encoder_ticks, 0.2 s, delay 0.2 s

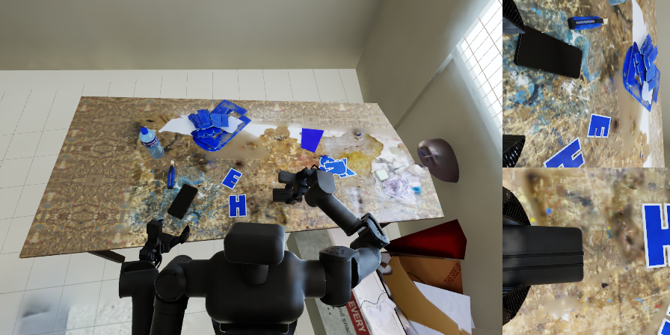R joints -32 -43 42 -112 20 48 82, 421 -161 60, 0 34 -94, 100 -2 -1, 62. L joints 59 10 47 -159 29 47 -29, 255 340 154, 76 -20 -61, -24 -97 2, 105. Camera -82 0 1311, 47 1 -88, 1 -100 -1
1683,1559,2531,775,2279,2591,2987,62,2720,2159,2583,242,2380,2578,1720,105

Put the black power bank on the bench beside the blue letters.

1636,1662,2612,882,2313,2530,2970,21,2720,2159,2583,242,2380,2578,1720,105
